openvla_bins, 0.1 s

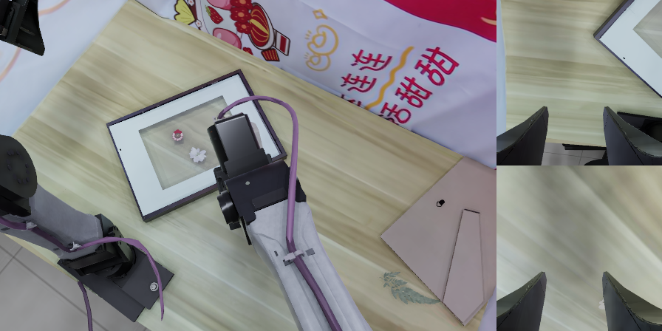R 8 79 621, -5 5 100, 96 -26 6, 43. L -325 -184 513, 15 -2 99, 92 37 -14, 42. Camera 699, 0 -31 -95

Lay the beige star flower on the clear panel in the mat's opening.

135 135 125 127 128 128 125 128 128 128 128 128 128 124
